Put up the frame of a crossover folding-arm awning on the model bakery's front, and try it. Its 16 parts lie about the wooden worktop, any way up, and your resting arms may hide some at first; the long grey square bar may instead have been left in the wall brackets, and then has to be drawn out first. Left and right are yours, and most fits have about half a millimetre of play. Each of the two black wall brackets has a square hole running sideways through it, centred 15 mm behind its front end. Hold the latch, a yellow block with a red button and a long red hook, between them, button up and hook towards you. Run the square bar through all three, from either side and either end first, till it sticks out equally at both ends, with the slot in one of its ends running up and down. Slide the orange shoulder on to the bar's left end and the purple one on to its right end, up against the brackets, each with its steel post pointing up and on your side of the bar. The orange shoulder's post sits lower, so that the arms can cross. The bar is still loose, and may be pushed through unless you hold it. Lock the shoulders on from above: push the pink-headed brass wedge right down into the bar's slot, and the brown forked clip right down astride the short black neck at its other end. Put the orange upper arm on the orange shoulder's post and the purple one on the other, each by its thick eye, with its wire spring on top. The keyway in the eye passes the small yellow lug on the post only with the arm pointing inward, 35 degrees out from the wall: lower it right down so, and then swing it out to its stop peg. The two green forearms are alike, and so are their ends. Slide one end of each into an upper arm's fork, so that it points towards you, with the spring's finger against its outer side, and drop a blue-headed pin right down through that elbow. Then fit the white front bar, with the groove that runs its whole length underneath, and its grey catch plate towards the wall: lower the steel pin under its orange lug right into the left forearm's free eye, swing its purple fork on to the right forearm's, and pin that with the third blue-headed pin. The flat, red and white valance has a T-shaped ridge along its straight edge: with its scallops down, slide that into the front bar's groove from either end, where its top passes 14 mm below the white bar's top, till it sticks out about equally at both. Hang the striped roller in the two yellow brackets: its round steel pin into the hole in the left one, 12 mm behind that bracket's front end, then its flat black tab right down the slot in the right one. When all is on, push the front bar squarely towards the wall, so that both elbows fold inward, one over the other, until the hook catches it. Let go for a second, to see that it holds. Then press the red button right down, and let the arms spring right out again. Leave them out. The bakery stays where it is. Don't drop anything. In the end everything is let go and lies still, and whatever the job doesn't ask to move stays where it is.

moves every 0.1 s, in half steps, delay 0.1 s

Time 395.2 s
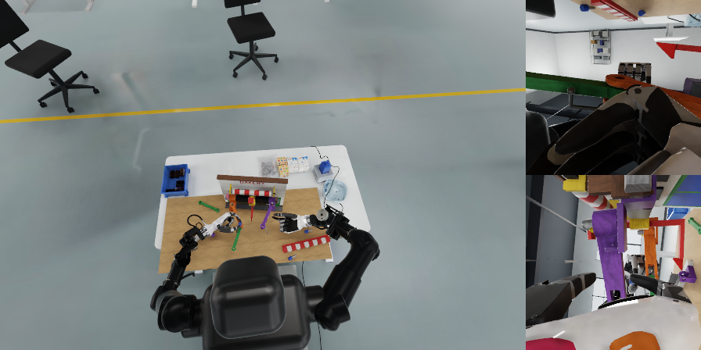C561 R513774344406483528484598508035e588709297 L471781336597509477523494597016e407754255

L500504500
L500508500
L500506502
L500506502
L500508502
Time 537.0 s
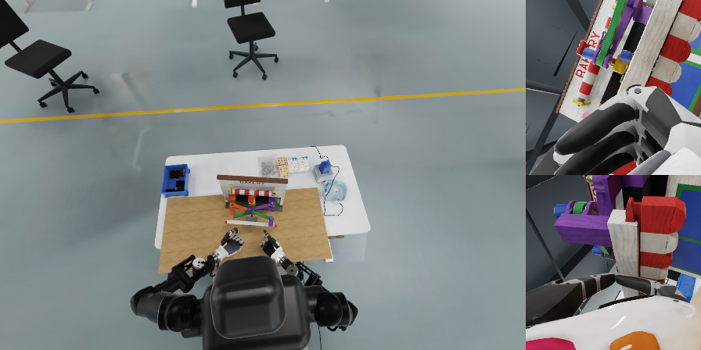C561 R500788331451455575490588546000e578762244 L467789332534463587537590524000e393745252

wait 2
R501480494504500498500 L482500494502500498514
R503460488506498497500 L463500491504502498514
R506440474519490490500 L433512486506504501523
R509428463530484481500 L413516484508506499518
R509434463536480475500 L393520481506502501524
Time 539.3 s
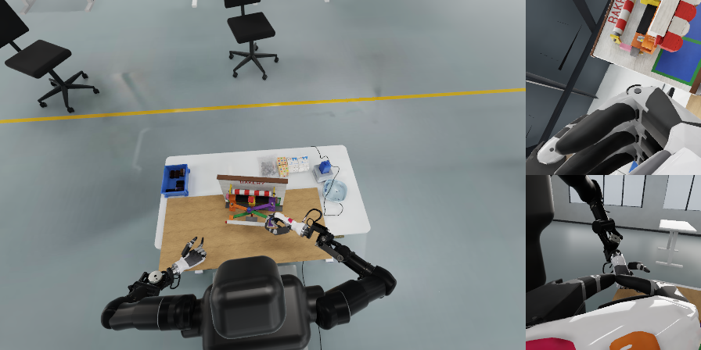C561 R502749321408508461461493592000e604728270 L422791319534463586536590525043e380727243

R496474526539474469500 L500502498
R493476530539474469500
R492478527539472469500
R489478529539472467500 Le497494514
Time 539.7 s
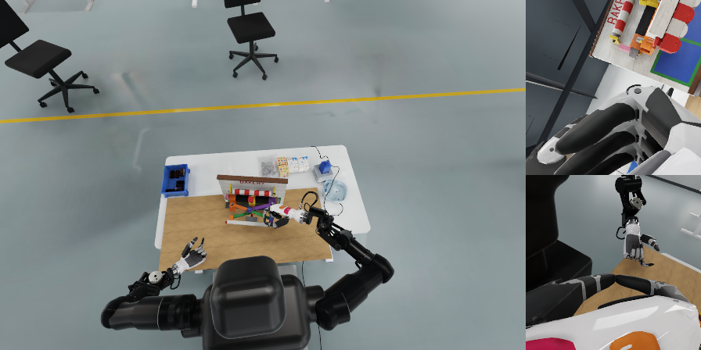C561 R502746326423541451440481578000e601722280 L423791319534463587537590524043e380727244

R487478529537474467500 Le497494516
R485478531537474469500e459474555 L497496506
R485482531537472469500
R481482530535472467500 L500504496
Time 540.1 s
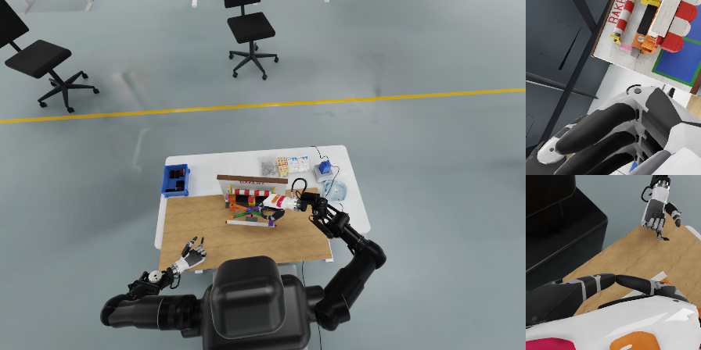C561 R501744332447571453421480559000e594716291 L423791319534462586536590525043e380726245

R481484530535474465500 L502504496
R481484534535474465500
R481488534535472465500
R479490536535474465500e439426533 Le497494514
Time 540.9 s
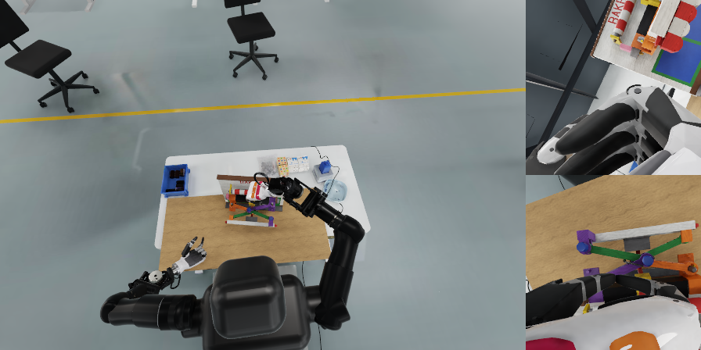C561 R496743348508599489403510520000e570694305 L423791319534462586537590525043e379725247

R470520542533478469500 L500502496
R473534538529482472500e437478507
R475542532524486478500e445490505
R486540523515492487500
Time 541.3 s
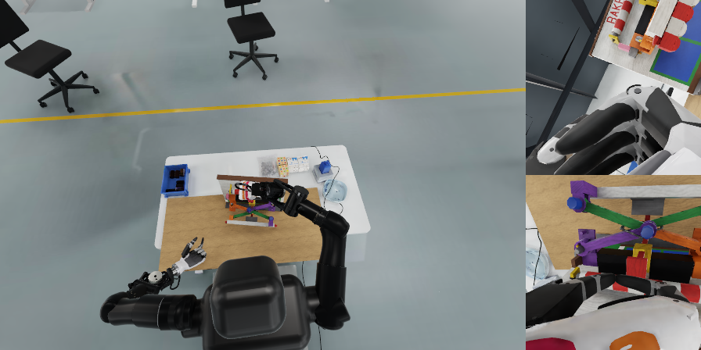C561 R491748357529595514405528511000e558690308 L423791319534463587536590524043e379725247

R491540511506496495500
R497524506 Le499496512
R498508500 Le499496512
L499494506
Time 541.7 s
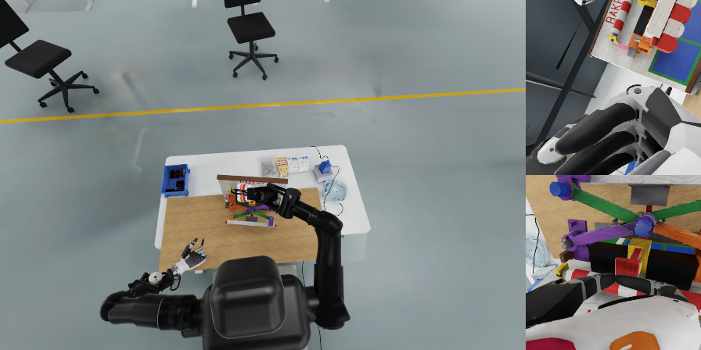C561 R490754359533592519406532509000e554692308 L423791318534463587537590524043e379725248

hold
L500506496
L500504496
hold
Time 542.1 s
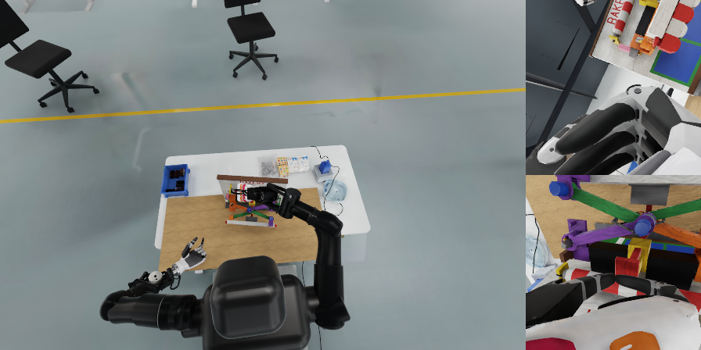C561 R490754360533592519406532509000e554692308 L423791319534463587537590524043e379724249

hold
hold
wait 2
R500508502
R500516502
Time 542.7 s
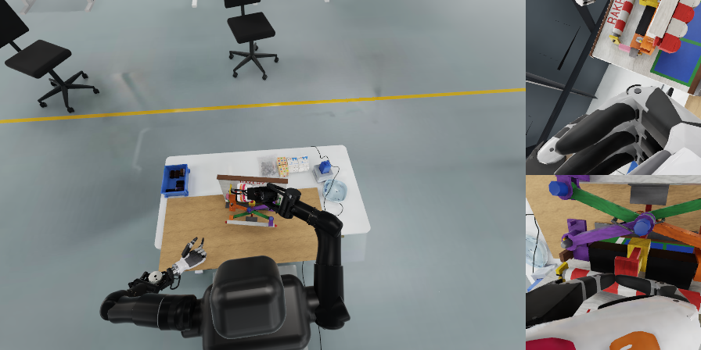C561 R489754360533592520406532509000e554692308 L423791319534463587537590524043e379724249

R502520502
R502522502
R502518502
R502514502
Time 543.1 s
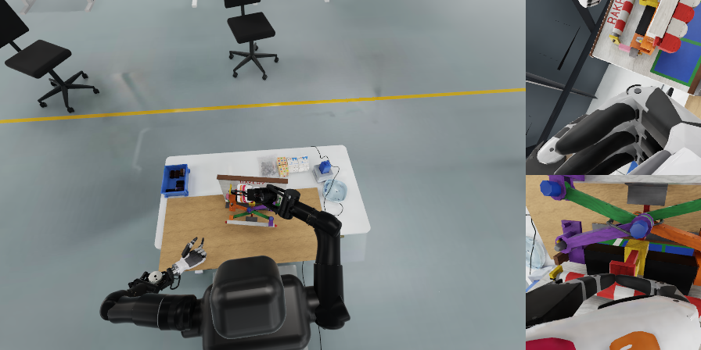C561 R489757360533592520406531509000e554693309 L423791319534463587537590524043e379724249

R502510502
R502510502e494494499
R502512500e494494499
R502508502
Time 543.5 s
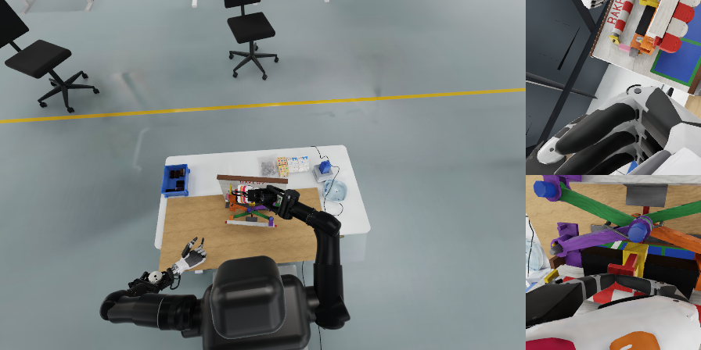C561 R489760360533593519405531510000e553694309 L423791319534463587537590524043e379724249

R502508502
R502510502
R502512502
R502512500
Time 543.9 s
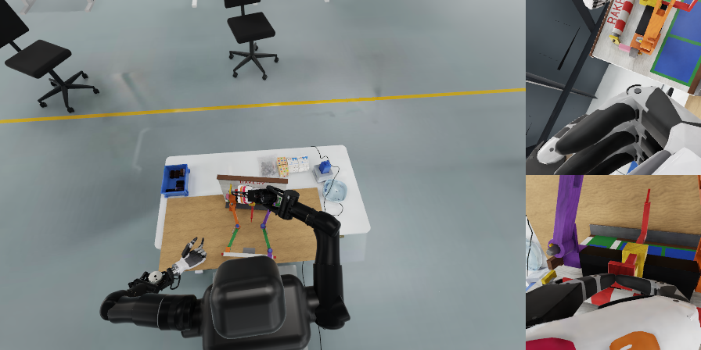C561 R489761361533592520405531509000e553694309 L423791319534463587537590524043e379724249

R502508500
R502506500
R502506500
R502506500
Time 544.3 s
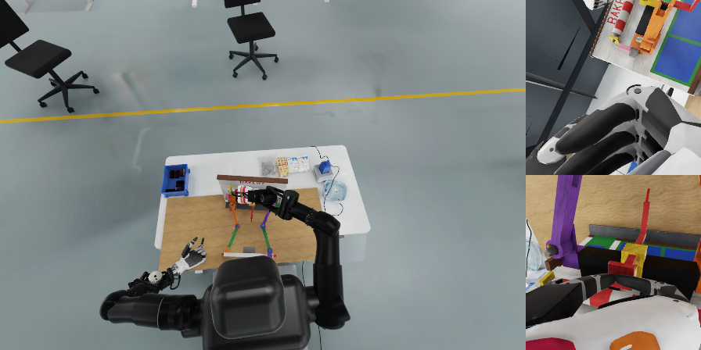C561 R489762361532593520405531510000e553694309 L423791319534463587537590524044e379724249

R502506500
R504506500
R504506500
R504506500
R504506500
R504506500
R504506500
R504506500
R504506500
R504498500
R504492498
R502480498
R502470498
R502458496
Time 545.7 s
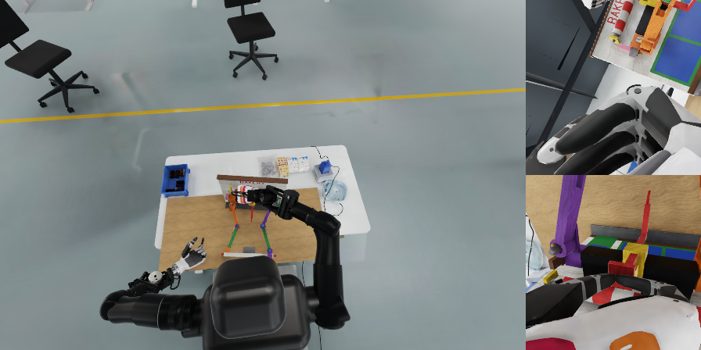C561 R489759360533592519406532509000e553693309 L423791319534463587537590524044e379724249

R500448496
R519458488500500500514
R540472479500500500514
R571492470500502500524
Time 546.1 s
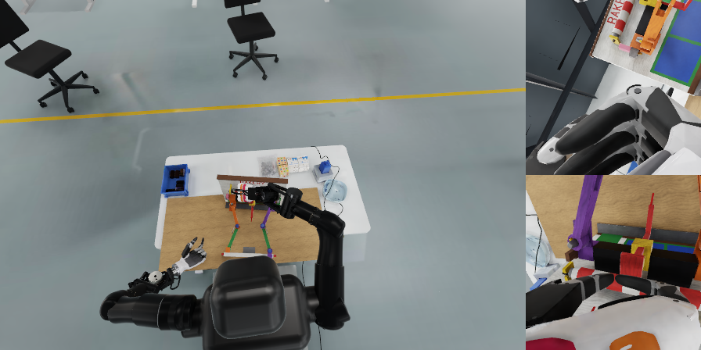C561 R492751358533592519406532509004e557688307 L423791319534463587537590524044e379724249

R588500463500502500519
R600512457500502500524e598486462
R604516455500502500518e598488454
R608516455500502500524
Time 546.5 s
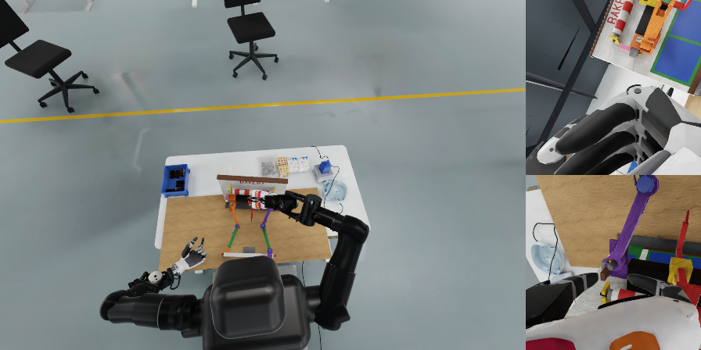C561 R508752349533592519406532509033e574686301 L423791319534463587537590524044e379724249

R606516455500502500519
R600518457498502500513
R592518460498502500507
R579516465
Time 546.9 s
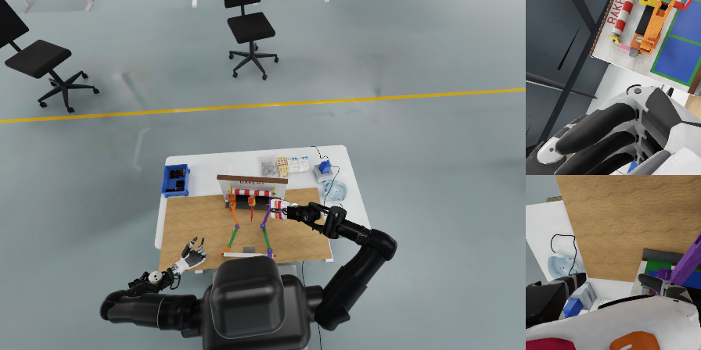C561 R528755340533592520406532509053e591685290 L423791319534463587537590524044e379724249

R569514468
R552510476
R542508482
R523506490
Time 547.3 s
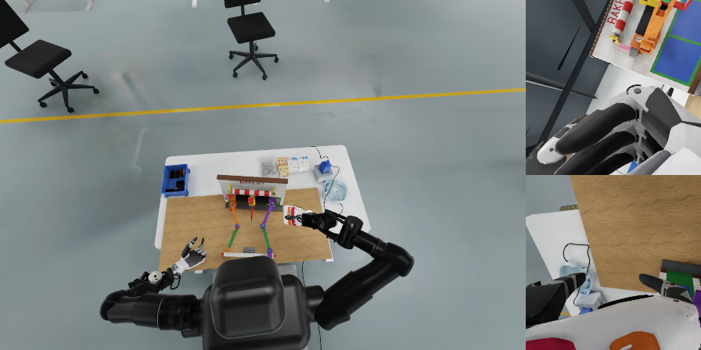C561 R541758335533592519406532509054e600686280 L423791319534463587537590524044e379724249

R510504495
hold
hold
hold
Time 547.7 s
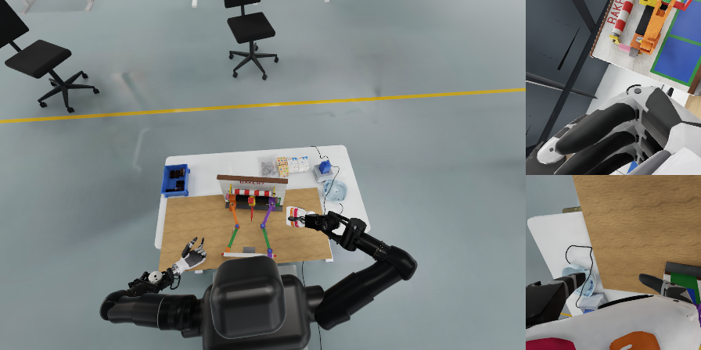C561 R543758334533592519406532510054e601686278 L423791319534463587537590524044e379724249

hold
hold
hold
hold
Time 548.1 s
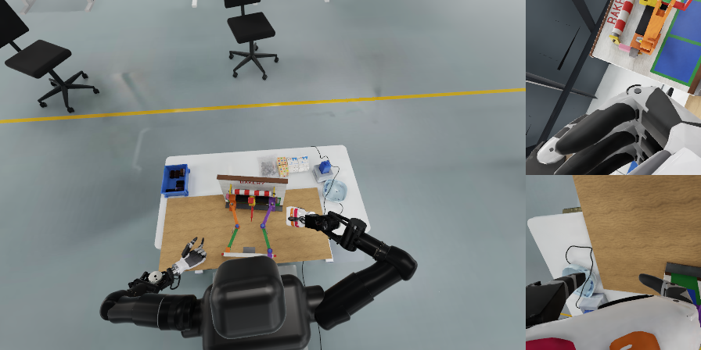C561 R543758334533592519406532510054e601686278 L423791319534463587537590524044e379724249

hold
hold
hold
hold
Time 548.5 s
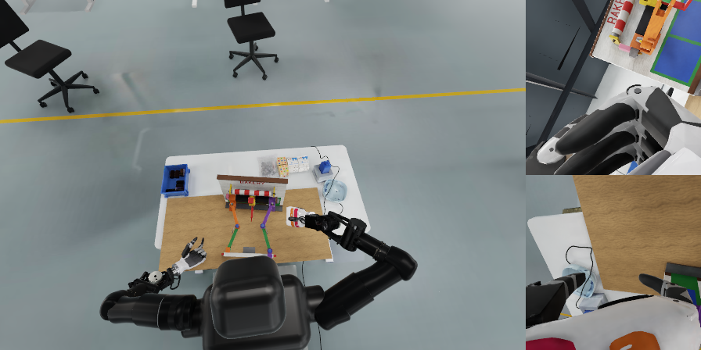C561 R543758334533592519406532510054e601686278 L423791319534463587537590524044e379724249

hold
hold
hold
hold
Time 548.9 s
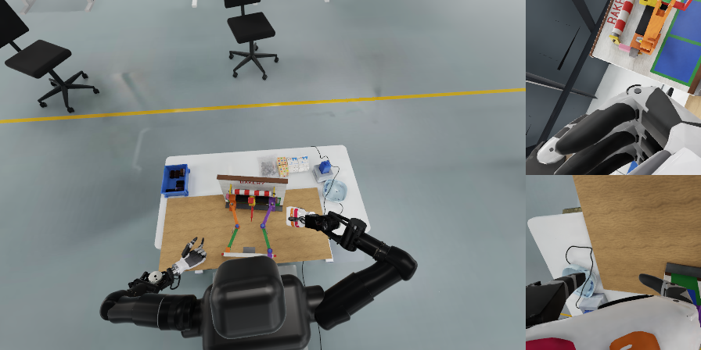C561 R543758334533592519406532510054e601686278 L423791319534463587537590524044e379724249

done
